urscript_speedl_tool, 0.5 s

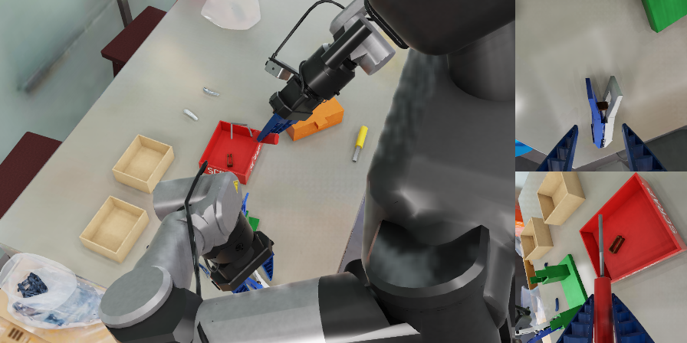R 16 832 666, -65 72 -25, 53 67 52, 16. L 4 897 363, 29 95 -10, 72 -15 68, 42. Camera 937, 0 82 57, 100 0 0

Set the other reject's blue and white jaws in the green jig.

speedl(in_tool([0.000, 0.000, 0.000, 0.00, 0.00, 0.00]), a=5) # right
rq_move(255) # right
speedl(in_tool([0.002, 0.000, 0.028, 0.00, 0.00, 0.00]), a=5) # left
rq_move(145) # left
